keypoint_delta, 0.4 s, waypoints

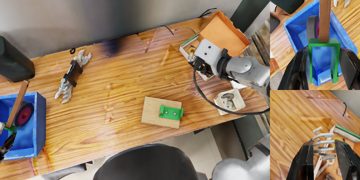R 180 609 302, -52 67 52, 51 -24 83, 29. L -327 562 74, 3 77 63, 90 25 -35, 38. Camera 698, 0 95 31, 100 0 0

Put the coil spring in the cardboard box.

R514494514523503518497521469 L501500500466491514535510488
